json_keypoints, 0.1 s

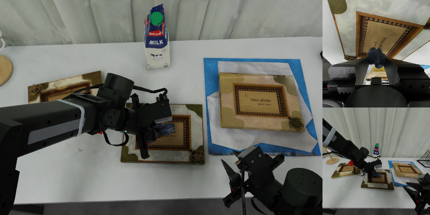R 319 -157 82, 71 53 -46, -60 80 0, 36. L 399 20 58, 12 -61 -78, 98 22 -3, 28. Camera 152 -5 702, 44 3 -90, 3 -100 -2
{"right": {"points": [233.7, -220.7, 137.7, 335.6, -179.0, 82.4, 302.1, -134.6, 82.2]}, "left": {"points": [384.8, 93.7, 151.4, 422.1, 25.1, 57.2, 375.7, 14.7, 58.4]}}

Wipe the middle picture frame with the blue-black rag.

{"right": {"points": [229.0, -237.6, 146.0, 332.2, -198.3, 89.6, 294.5, -149.0, 89.2]}, "left": {"points": [365.6, 119.7, 150.9, 390.4, 47.7, 57.6, 370.8, 43.4, 57.9]}}
